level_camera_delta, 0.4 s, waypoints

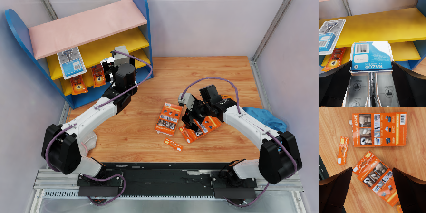R 117 835 415, -64 74 22, 35 1 94, 90. L -211 644 582, -43 7 90, 90 12 42, 80. Camera 961, -2 86 50, 100 3 0

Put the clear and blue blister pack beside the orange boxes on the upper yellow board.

L498460498513499494459
